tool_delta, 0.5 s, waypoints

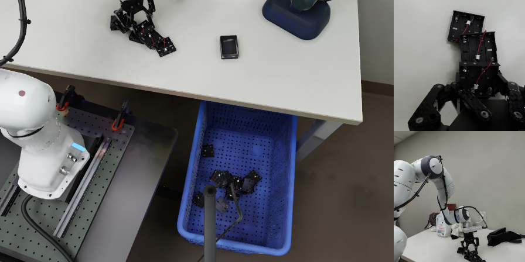R -191 801 733, 26 91 -31, -78 1 -63, 63. Camera 831, 0 92 39, 100 0 0

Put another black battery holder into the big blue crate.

R519499438499500500460
